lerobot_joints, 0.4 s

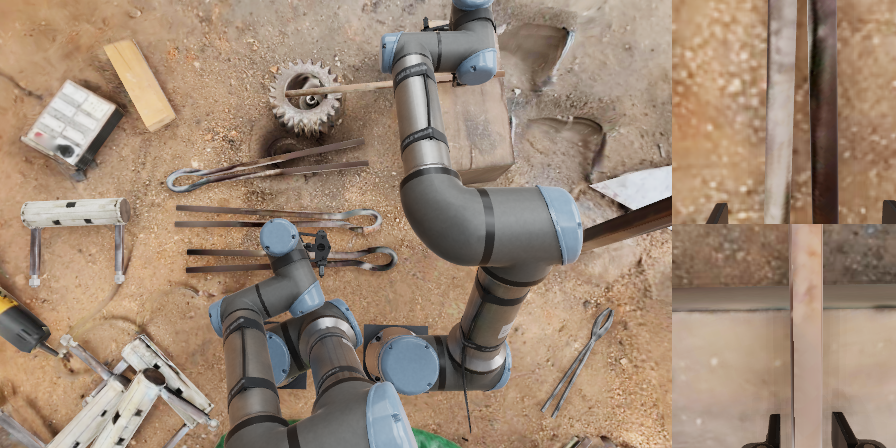R joints -87 -121 -78 -71 82 -90, 695 -284 169, 0 -14 -99, 100 5 -1, 33. L joints -65 -70 -160 -40 90 113, 241 116 33, 0 0 -100, -100 -4 0, 87. Camera 77 -3 1245, 21 1 -98, 3 -100 0
{"right_j1.pos": -87.2, "right_j2.pos": -121.2, "right_j3.pos": -78.4, "right_j4.pos": -70.8, "right_j5.pos": 82.1, "right_j6.pos": -90.3, "right_grip.pos": 38, "left_j1.pos": -64.9, "left_j2.pos": -69.7, "left_j3.pos": -160.2, "left_j4.pos": -40.1, "left_j5.pos": 89.9, "left_j6.pos": 112.7, "left_grip.pos": 100}

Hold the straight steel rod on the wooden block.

{"right_j1.pos": -87.1, "right_j2.pos": -121.4, "right_j3.pos": -78.9, "right_j4.pos": -70.0, "right_j5.pos": 82.1, "right_j6.pos": -90.2, "right_grip.pos": 39, "left_j1.pos": -64.9, "left_j2.pos": -69.7, "left_j3.pos": -160.2, "left_j4.pos": -40.1, "left_j5.pos": 89.9, "left_j6.pos": 112.7, "left_grip.pos": 100}
